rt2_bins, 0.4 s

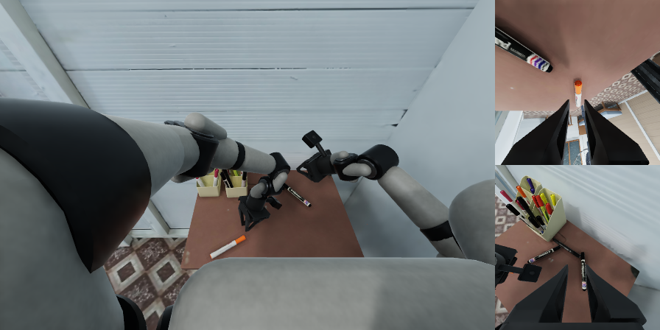R 506 -128 196, 55 45 -70, 63 -77 0, 29. L 360 65 63, -33 30 -89, -85 -50 15, 23. Base. Camera 63 58 665, 70 0 -72, 0 -100 0

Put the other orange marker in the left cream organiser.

0 128 127 128 127 127 128 171 123 131 120 133 134 127 189 128 128 128
